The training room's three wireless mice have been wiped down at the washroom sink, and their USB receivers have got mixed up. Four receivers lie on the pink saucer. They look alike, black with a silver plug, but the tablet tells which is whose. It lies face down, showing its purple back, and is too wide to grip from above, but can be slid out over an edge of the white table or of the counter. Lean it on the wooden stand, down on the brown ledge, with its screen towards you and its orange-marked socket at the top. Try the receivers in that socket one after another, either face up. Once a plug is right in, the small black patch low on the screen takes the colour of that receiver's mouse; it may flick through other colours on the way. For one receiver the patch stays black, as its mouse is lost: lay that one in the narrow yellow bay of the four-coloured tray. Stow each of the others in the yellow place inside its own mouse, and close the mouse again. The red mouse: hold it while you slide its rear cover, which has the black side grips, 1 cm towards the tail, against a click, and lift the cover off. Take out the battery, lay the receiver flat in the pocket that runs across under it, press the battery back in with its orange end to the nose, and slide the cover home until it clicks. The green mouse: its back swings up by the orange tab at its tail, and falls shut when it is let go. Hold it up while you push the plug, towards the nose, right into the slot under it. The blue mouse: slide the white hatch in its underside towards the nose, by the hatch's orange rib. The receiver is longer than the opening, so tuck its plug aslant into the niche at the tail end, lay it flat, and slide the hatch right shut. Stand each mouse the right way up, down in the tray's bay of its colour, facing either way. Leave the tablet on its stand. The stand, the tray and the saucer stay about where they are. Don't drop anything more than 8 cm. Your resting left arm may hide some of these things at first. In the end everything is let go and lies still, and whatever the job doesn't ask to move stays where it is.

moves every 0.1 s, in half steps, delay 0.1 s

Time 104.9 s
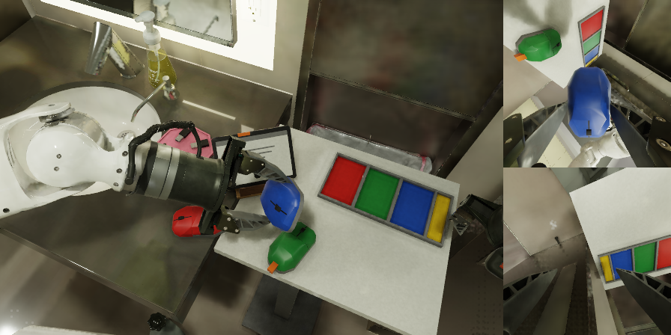C556 R593644306514598515428500569083e601579220 L511624318591541497534429561062e375584280

L525520494524508523490
Re491464493 L533518493528512524490
Re489454494 L533518493526512524490
R504496499 L532522497524512525490
L530522500526512524490
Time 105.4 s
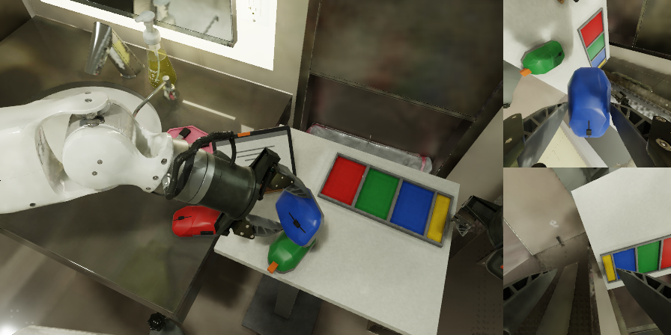C556 R594644306515598514428501570083e600574219 L518630316581559499553427543062e383579288

L531526502524514525490
Re483444492 L530526500524514525490
Re479434493 L531530502524514527490
R508498497 L530532500522516527490
R502500500 L531532502520518525490
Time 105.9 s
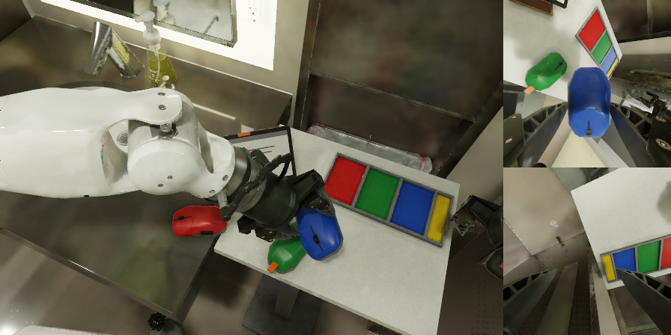C556 R594644306515598514428501570083e598568219 L526638314565576503574436519062e400569297

Re479448497 L529532504518516526490
Re473438498 L531534504518518528490
R506500497 L531536504518520528490
L531536504516520526490
L529536504516518526490e602466491
